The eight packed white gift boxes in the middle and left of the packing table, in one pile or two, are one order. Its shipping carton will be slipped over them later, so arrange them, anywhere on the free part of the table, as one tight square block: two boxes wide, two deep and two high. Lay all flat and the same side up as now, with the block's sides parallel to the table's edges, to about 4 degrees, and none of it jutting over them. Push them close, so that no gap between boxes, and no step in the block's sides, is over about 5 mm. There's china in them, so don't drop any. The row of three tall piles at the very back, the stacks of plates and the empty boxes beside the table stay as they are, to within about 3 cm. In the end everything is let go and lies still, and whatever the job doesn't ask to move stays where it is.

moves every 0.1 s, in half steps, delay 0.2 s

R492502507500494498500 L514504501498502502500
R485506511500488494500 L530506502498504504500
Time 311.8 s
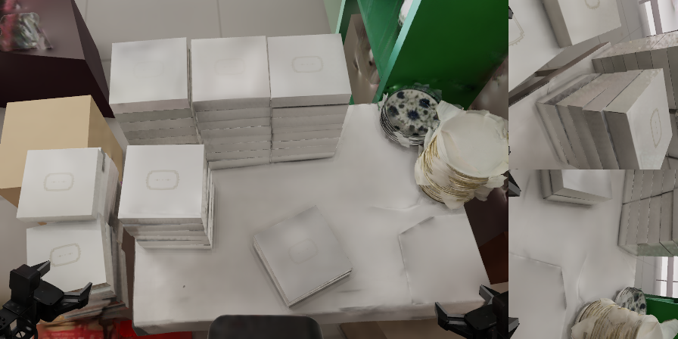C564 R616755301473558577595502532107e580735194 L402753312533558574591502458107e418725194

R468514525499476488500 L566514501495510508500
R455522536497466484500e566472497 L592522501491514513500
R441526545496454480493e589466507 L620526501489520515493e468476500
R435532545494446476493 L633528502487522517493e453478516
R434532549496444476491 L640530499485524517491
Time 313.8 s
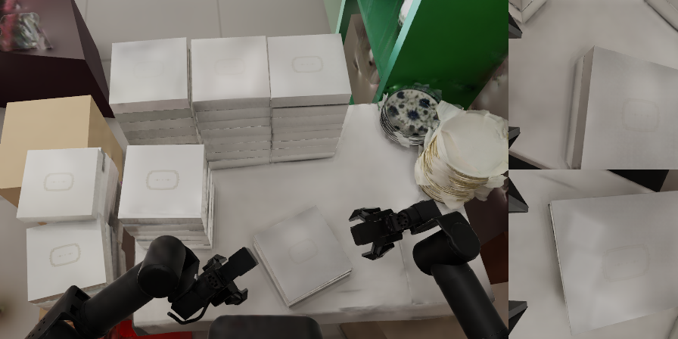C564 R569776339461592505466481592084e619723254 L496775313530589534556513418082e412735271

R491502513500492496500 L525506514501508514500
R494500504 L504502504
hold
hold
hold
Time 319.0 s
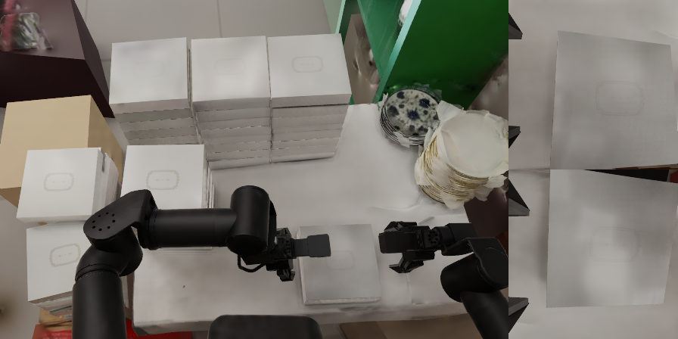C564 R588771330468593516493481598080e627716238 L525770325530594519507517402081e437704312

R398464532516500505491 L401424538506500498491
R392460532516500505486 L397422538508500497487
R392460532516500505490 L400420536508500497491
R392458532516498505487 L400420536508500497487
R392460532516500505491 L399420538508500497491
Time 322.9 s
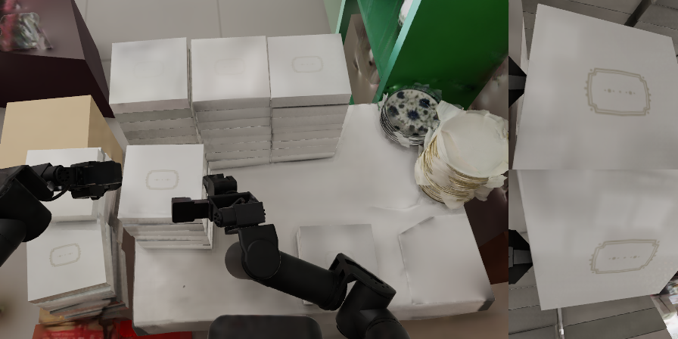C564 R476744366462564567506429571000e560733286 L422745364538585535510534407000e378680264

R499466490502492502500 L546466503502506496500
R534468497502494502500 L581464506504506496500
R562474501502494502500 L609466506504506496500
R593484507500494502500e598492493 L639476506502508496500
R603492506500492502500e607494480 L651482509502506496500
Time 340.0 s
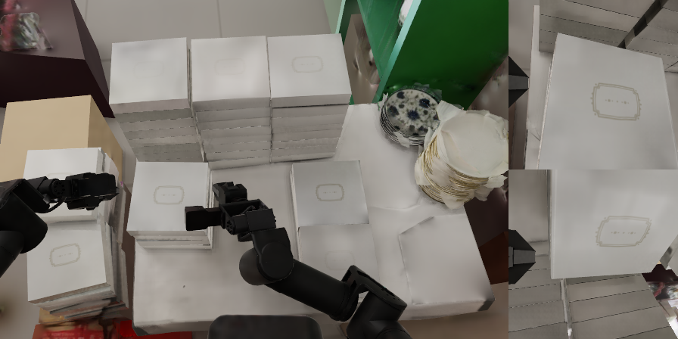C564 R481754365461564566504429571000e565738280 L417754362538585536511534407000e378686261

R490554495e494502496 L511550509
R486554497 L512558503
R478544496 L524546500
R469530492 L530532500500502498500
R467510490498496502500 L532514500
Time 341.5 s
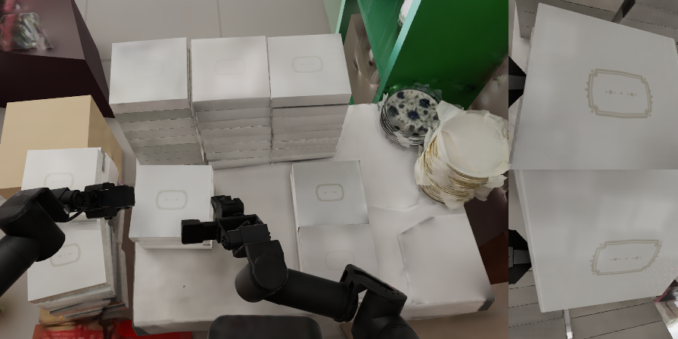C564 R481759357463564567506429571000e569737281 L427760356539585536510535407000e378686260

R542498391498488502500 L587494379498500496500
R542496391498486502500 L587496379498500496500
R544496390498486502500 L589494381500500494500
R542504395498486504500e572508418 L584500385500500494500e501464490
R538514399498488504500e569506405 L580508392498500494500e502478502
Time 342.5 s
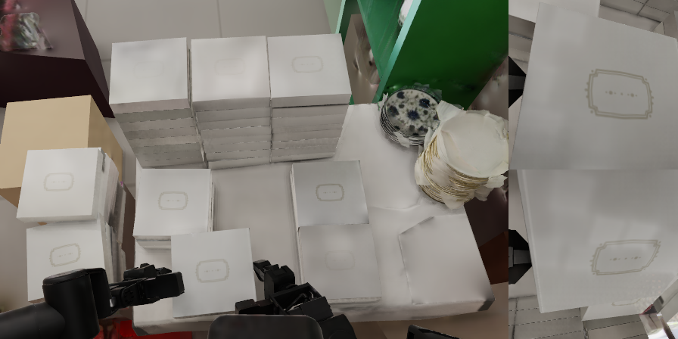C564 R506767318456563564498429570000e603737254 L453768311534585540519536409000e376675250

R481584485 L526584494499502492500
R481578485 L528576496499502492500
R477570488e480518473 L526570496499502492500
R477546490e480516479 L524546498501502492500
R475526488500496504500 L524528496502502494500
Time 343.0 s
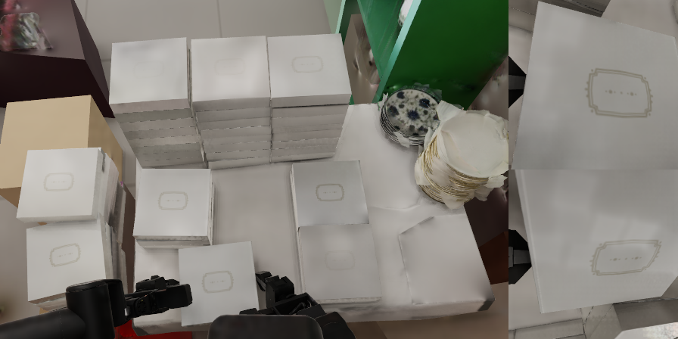C564 R507790317455564563498429571000e604738246 L454790310535585539520534408000e377690254

R475504490500496506500 L524506500502502494500
R475494490498496506500 L524496500500502494500
R475490490498496506500 L522490502502502494500
R475490490500496506500 L524488502502502494500
R475490490500496506500 L522488504502502494500
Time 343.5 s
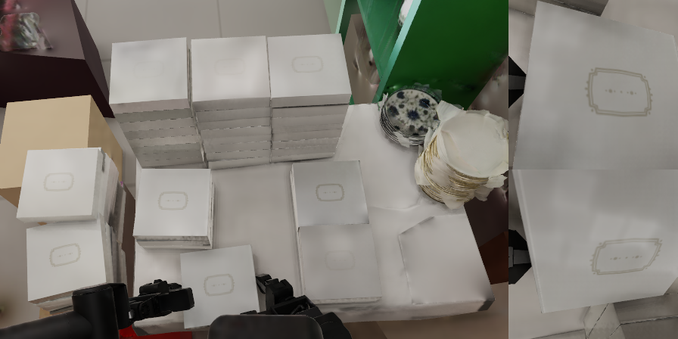C564 R507796317456564563498429571000e602740244 L454796309535585539520534408000e378696255

R475490488498496506500 L522488504502502494500
R475488490498494506500 L522488504504504494500
R475488490500494506500 L522488504504504494500
R475488490500496504500 L524488502502502494500
R475488490500496504500 L524488500502502494500
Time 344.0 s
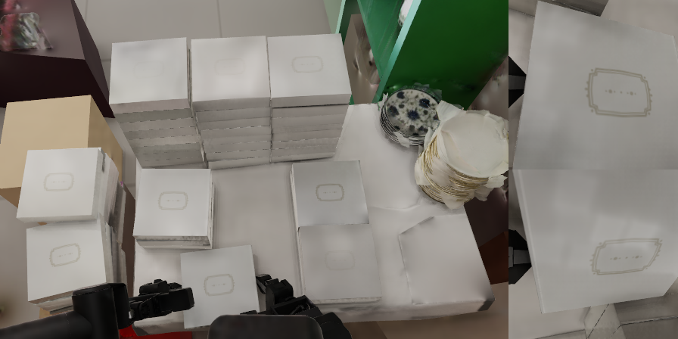C564 R507796317456564563498429571000e602740244 L454796309535585539520534408000e378696255

R475490488498496506500 L522488502502502494500
R475488490500494506500 L524488502502502494500
R475488490500494506500 L524488502502502494500
R475488490500496506500 L524488502502502494500
R477488490500496506500 L524488504502504494500
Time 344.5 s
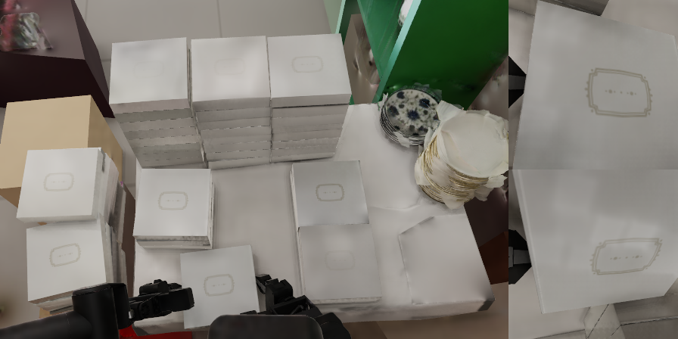C564 R507796317456564563498429571000e602740244 L454797309535585539520534408000e378696255

R477490490498496506500 L524488504504504494500
R477490490498496504500 L524486504504502494500
R475488490500494504500 L524488504502502494500
R475488490500496506500 L524488502502502494500
R475490492500496506500 L522490504502502494500
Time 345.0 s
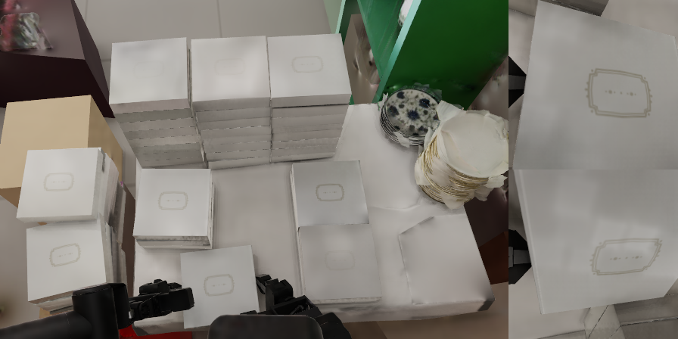C564 R507796317456564563498430571000e602740244 L454797309535585539520534408000e378696255

R475492494498496506500 L523492508502502494500
R474498498498496506500 L521496514502504494500
R472500502500496506500 L521500518504504494500
R474502502500496506500 L519502519504504494500
R476502502 L519502515502504494500
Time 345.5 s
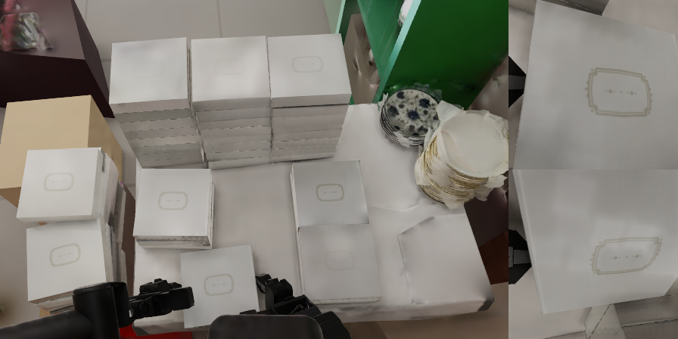C564 R507797318456564563498430571000e602740244 L454798310535586538519533408000e379696255

R484502501500498504500 L513502509502502496500
R494500502500500502500 L504500504
R504492502500498500500 L492496503502500500500
R514482505 L478494502500498502500
R509460519 L465474517
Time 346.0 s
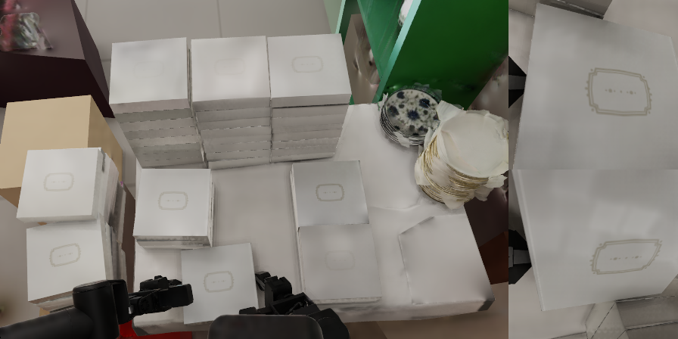C564 R507799319456564563498429571000e601741245 L454800312536585539519534408000e379697255

R496442532500502500500 L460454533
R476434548 L456424559504502502500
R460436557502504502500 L455406572504504500500
R455444566504506502500e445520544 L452394584504506500500
R451450566502506502500 L448394586504506502500
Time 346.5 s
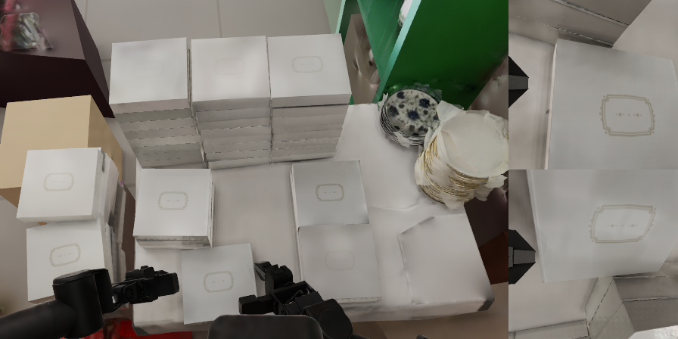C564 R506789326457565562498430572000e600740250 L445789318536586537518533407000e377688254

R451454572500506500500 L441408597504504502500
R446446580502506500500 L437424601504504502500
R439440589504506502500 L430450612504506502500
R435436593504508502500 L429468620504506500500
R441438591502508500500 L430482614504504500500
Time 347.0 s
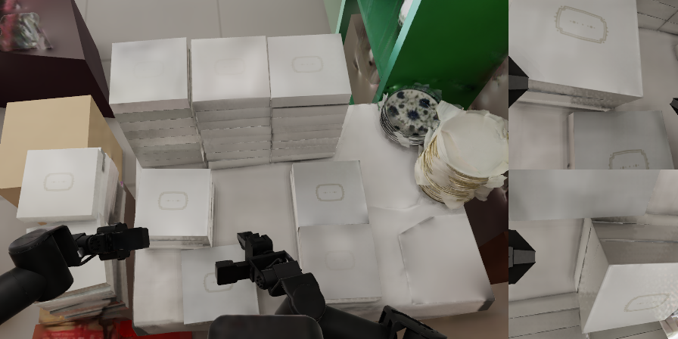C564 R494777343460565565502430571000e585742264 L432768338538586535512532406000e376679254

R442442585502506500500 L436484605504504500500
R461458561 L456490576
R475472538500504502500 L470490552e514542521
R489488517 L488494525e509528507
R492494505 L497498508
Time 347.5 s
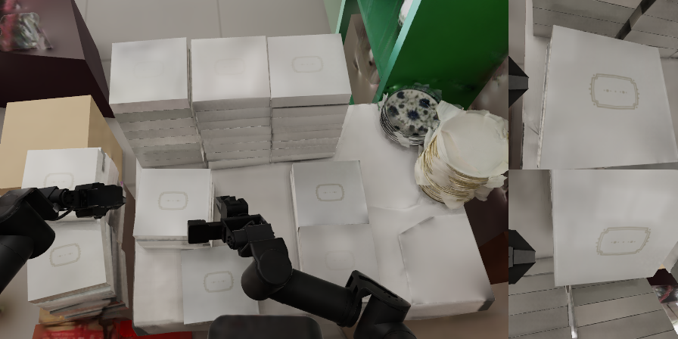C564 R482765362464564568506429570000e568738279 L418765361539585534508533406000e379691262

hold
hold
hold
R498510502 L502510504
R498522504 L504524504
R496546506500498500500 L512546505
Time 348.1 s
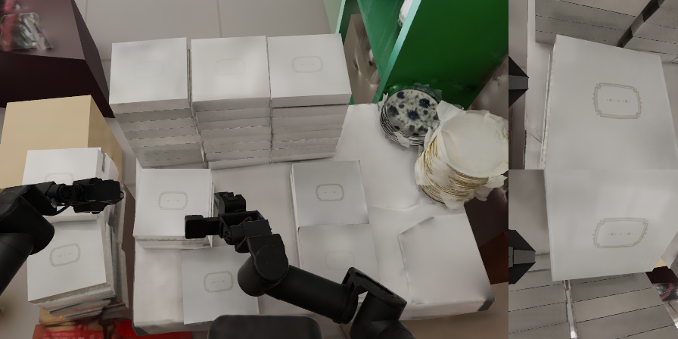C564 R481765363464564568507429570000e566738280 L417765363540585534508534406000e380695263

R494562506 L517564507
R490560505 L526558504
R480544504e486496505 L530544502
R472518498500496502500e487492515 L532522502
R472498496 L532510498500502498500
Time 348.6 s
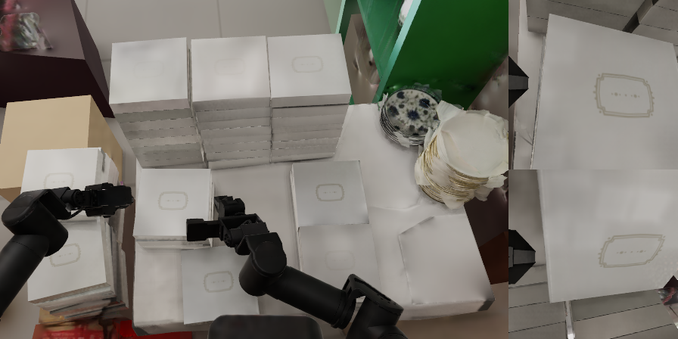C564 R479776365463564567507430571000e564740278 L421776364540585534508534406000e383701265

R475488494 L524498500
R475482492500496502500 L524492500502504496500
R483468481500492504500 L529478488502504494500
R488456473502492504500 L536464477502502494500
R506456445504492504500e546496501 L552462446
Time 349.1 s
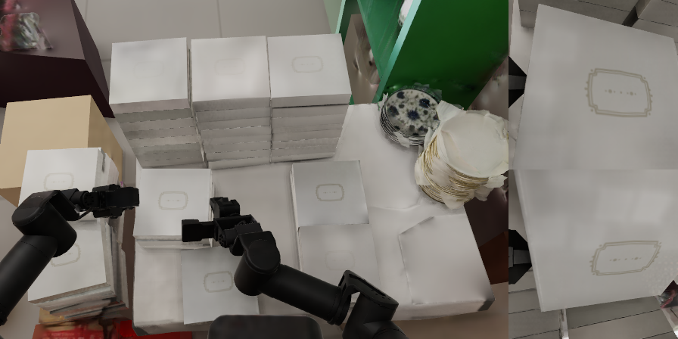C564 R477777365464565567506430571000e564738279 L423778364539585534509534406000e383702265

R518464422502490504500e566500491 L566468421502500496500
R531478401500486504500 L580482394500500496500
R538486393500486504500 L587490381500500496500
R541496385500486502500 L591496371498500494500
R539494383500486504500 L591496371498500494500
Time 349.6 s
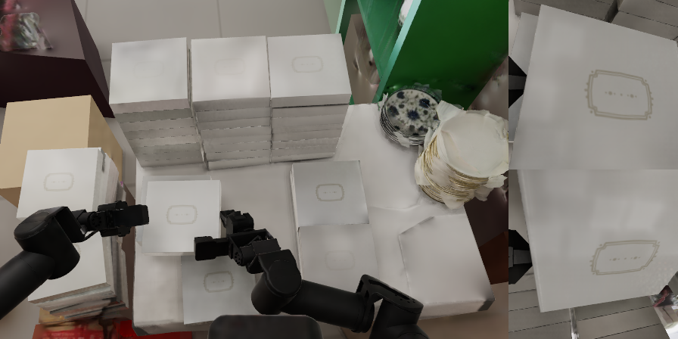C564 R486771351461564566504429570000e578738276 L433771348537585538514536408000e378689258

R539496383498486504500 L589494373498500494500
R543496382498488504500 L591492373498500494500
R534510397498488504500 L582506389498500494500
R525526410496490504500 L573522406497500492500e500518506
R505544439498492504500e529500438 L554542440499500492500e502544506
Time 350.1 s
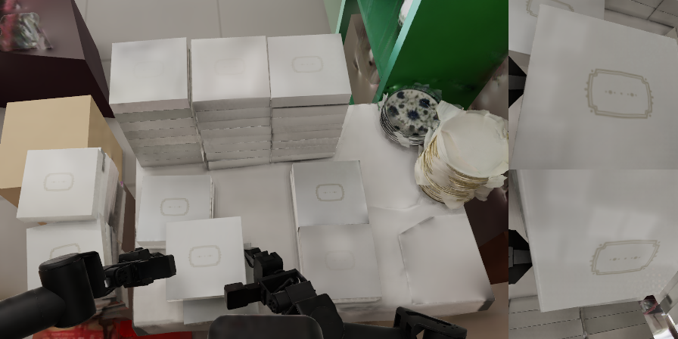C564 R502771326457563564499429570000e598738262 L448772320535585540519535408000e376678253

R491558459498492504500e510506449 L541554463497502492500
R482546475498494504500 L533542483499502492500
R481530481496494504500 L530526494499502492500
R475506488498494506500 L526506498502502494500
R475494488500494506500 L526494498502504494500
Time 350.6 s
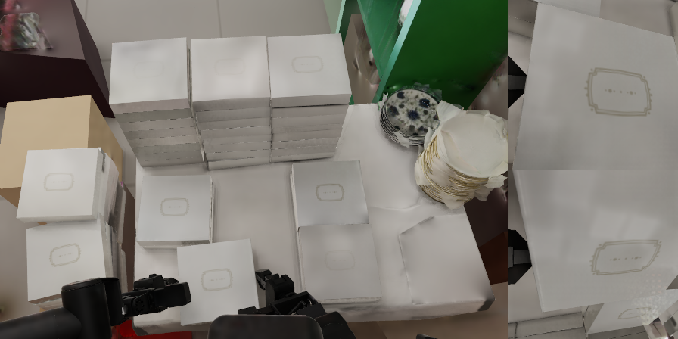C564 R507784317456564563498429571000e605737250 L454784309534585539520534408000e376686253

R475490488500494506500 L524490498501504492500
R475490488500494506500 L526490498501502492500
R475488488500494506500 L524488498502502494500
R475490486498494506500 L524488498502502494500
R477490488498494506500 L526488498501504492500
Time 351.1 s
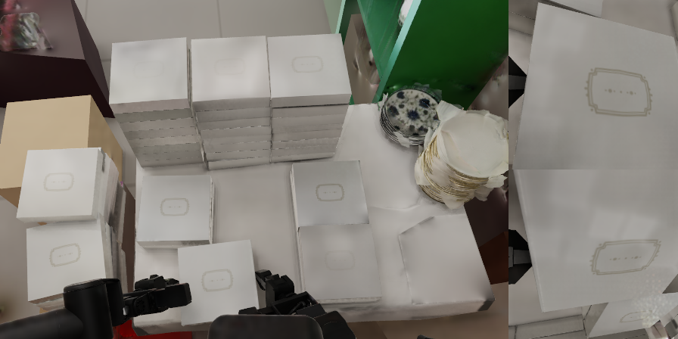C564 R507785317456564563498429571000e605737250 L454786309534585539520534408000e377688253

R477490488500494506500 L526488498501504492500
R475488486500494506500 L524488498502502494500
R475490486500494504500 L524488498502502494500
R475490486500494504500 L524488498502502494500
R475490488498496506500 L524488500501504492500
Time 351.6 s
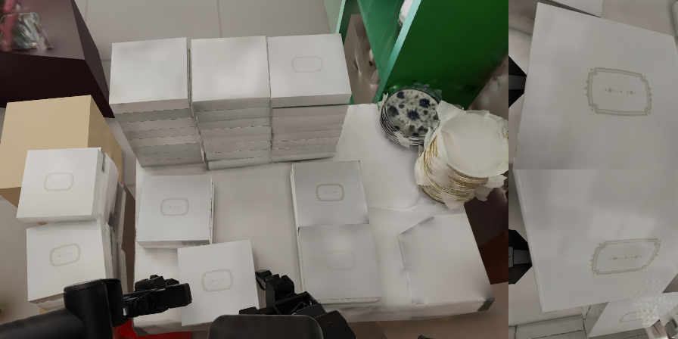C564 R507785317456564563498429571000e605737250 L454786309534585539520534408000e377688253

R475488488498496506500 L526488500501504492500
R475488488498494506500 L524488500502502494500
R475488488500494506500 L524488498502502494500
R475490490500494506500 L524488502502502494500
R475492492500494506500 L524490504501504492500
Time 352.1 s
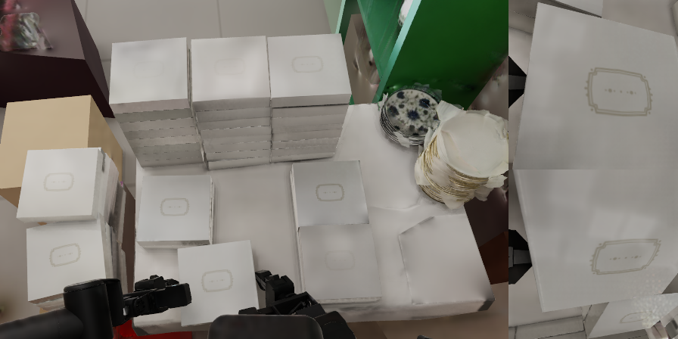C564 R507785317456564563498430571000e605737250 L454786309534585539520534408000e377688253

R476500496500496504500 L525496510503504492500
R474504498500496504500 L523500514504504494500
R476504500500496506500 L521504508502504494500
R478502500500496506500 L519504509502502494500
R488502499 L508504505500502496500
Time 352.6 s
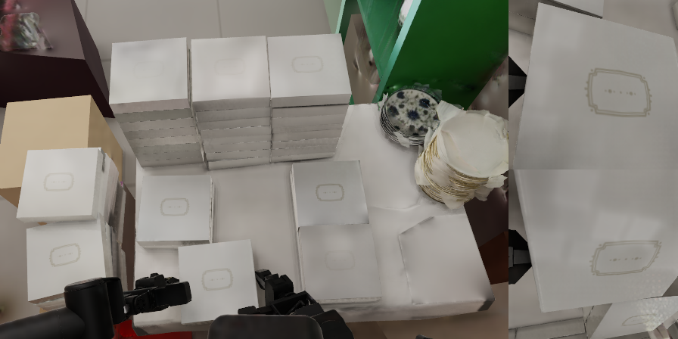C564 R507787318456564563498429571000e604738250 L454788311535585539519534408000e377690253

R498500500500498502500 L500502500500500498500
R521494508498498498514 L484498505500500500514
R544488519496500496507 L471494512500500502507
R572466545494502494511 L456488533498500506511
R583448558489502493506 L456478549499502508506
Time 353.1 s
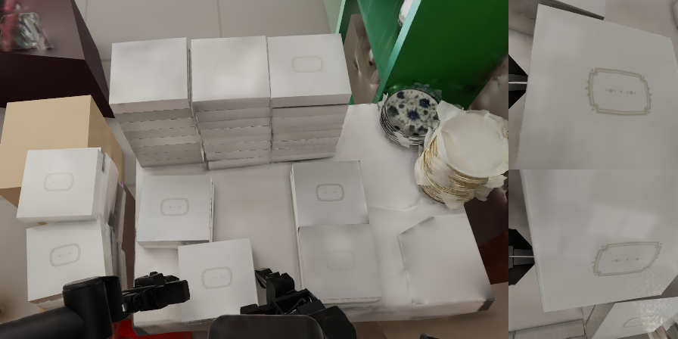C564 R509788320455565561498430572004e606736250 L452788312536585539519534408005e377690253

R596436577489504491518 L457470567501502510518
R600438581487504491515 L457468573501504510514
R609454588487504491523e541448517 L456468580501504510523
R611468592487504491516e531456514 L456468582501504508516
R619486591485508489524 L456472584501504508524
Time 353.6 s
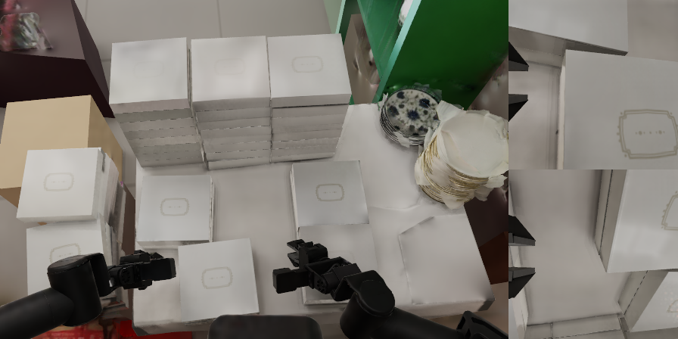C564 R531778334461576552494441581026e618724256 L442784324530589535514532406026e377687255

R619490591487508487517 L454474584501502510517
R619496591485506487525 L456480582501502510524
R617500589483506489517 L456484584501504508516
R619502591485506489525 L456494582499504508524
R615504590485506489517 L454500582499502510517e524560528
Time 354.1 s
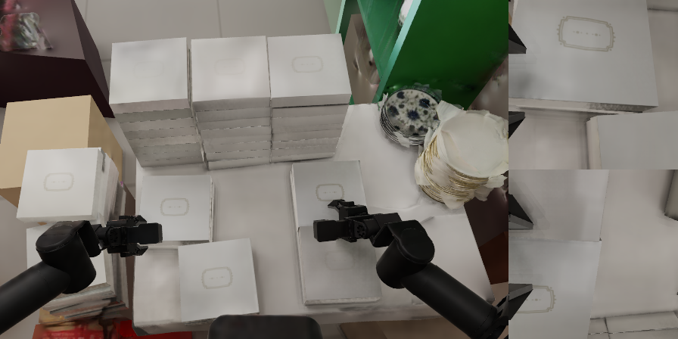C564 R559776354471587540493456589060e622715262 L430779342524592531507531405061e379693258

R604510580485506491522 L459504573501502508521e526556530
R592512573485506491514e464500557 L465506567500502506513
R564510551490504495512e469504542 L474504548498502504512
R539504535496502498506 L484500533500500502506
R519502515 L493500515
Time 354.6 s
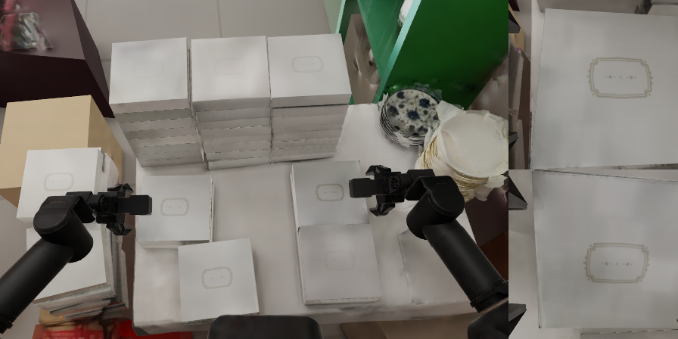C564 R585779373479594529493469595091e617712274 L420780359518594529501529404091e384704265

R506500506 L498500504
hold
hold
R498514500496500496500 L500512500496500502500
R498528498489500493500 L500526498490500505500
R494558496479502490500 L502556496479498510500
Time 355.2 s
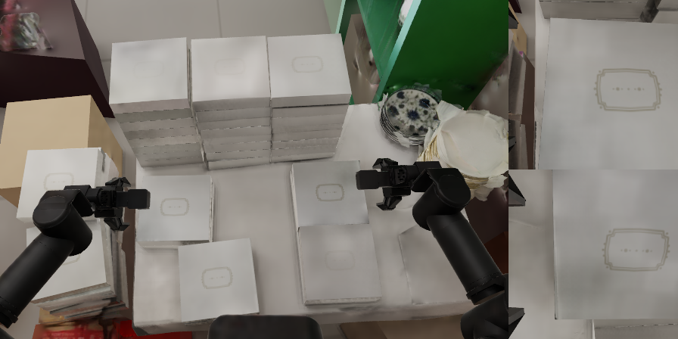C564 R589780376481594527494471596095e614712279 L419780362517594528501529404096e386707268

R496580498471504484500 L502580496471496512500
R490586499469504484500 L512586495469496512500
R488578499473504484500 L512578495471496512500
R488550499481502489500 L526552500481496509500
R484528499489500493500 L537530505490498505500
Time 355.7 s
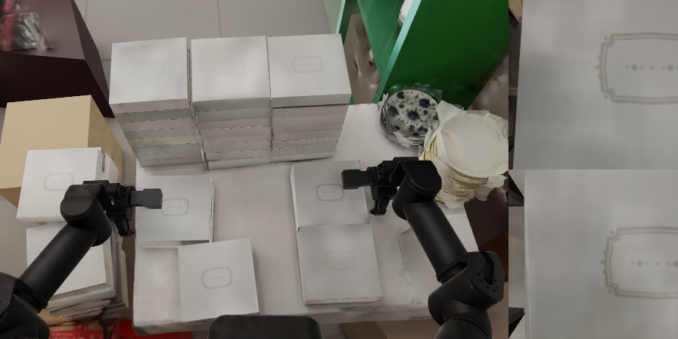C564 R587797375492599507494493600095e601715289 L419797360507599507501507400096e395715276

R490510503 L553510510
R488504501 L563502511
R494500500 L579498514
R494500500 L583498514
R492500499 L581498516e548524520
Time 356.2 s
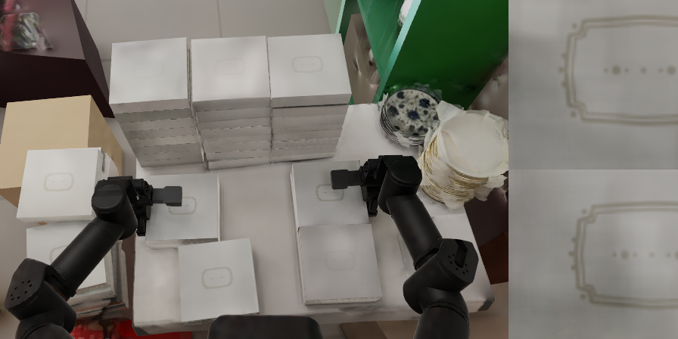C564 R584802375496600500495500600095e591715295 L430803361503600500503500400096e405721284

R488500499 L581496516500500498500e550524520
R488500499 L581498514
R492502499 L577498514
R492502499 L577498516
R494502498 L577498516
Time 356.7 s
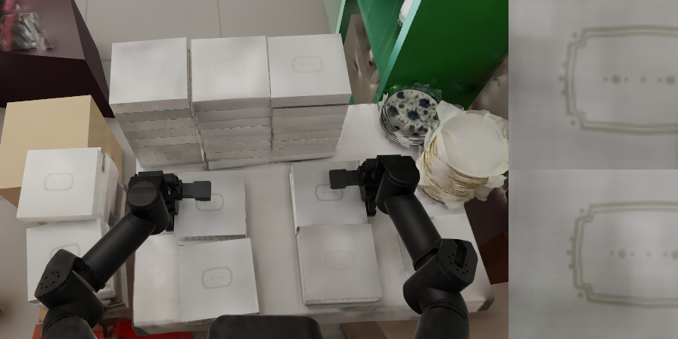C564 R583802375497600500495500600095e591715295 L449803365504600500503500400096e416726289

R494502498 L579498516500498500500
R494502498 L577496516
R494502500 L577496516
R496500500 L573496515
L565496511
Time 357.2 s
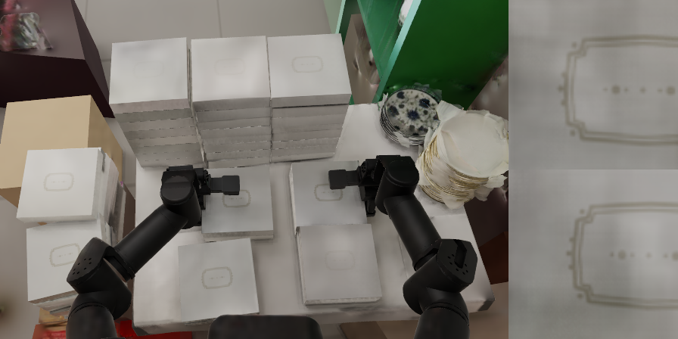C564 R583802375497600500495500600095e591715295 L467803368504600500504500400096e429727295

L559496510
R500500500 L547498508
R500500500500500502500 L542496505
R498500500 L534496501502502498500
R496500500 L532494502
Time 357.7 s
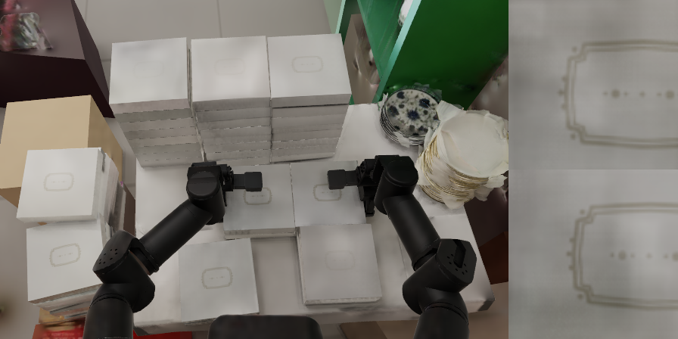C564 R582802375496600500494500600095e591715295 L481802370504600500504500400096e441727299

R498500500 L526494500
R498500500 L522494500
R508496501 L506496500
R520492500 L492498501500500498500
R528464498 L480494496
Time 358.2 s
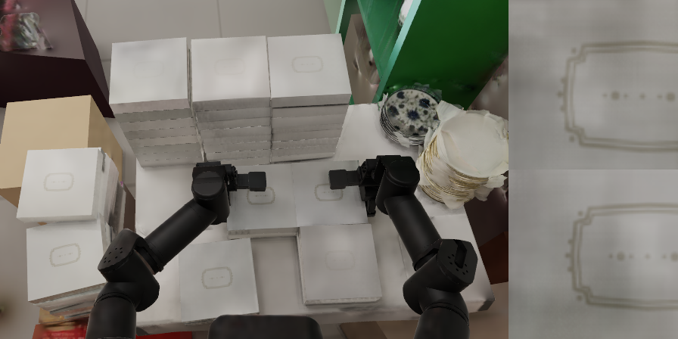C564 R583802375496600500494500600095e592715295 L482802370503600500505500400096e442726299

R534438495500504498500 L467492492
R523422484 L464470475504498500500
R512420469 L469448458506498500500
R508446449e564506443 L471430434510498495500
R507472437e555512438 L466422418512498495500
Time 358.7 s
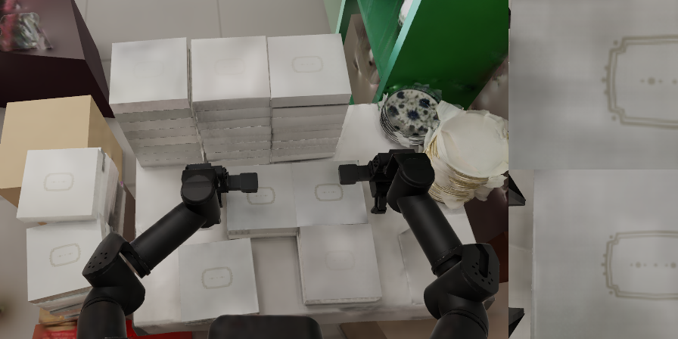C564 R588790372496600500495500600095e602713290 L477798367504600502505502400096e433727296

R506494421 L456438399514498495500
R510498415 L454454391516500493500
R511502405 L447478378516500493500e398492401
R511502403 L444488376516498493500e405486387
R511504401 L444494370514498495500
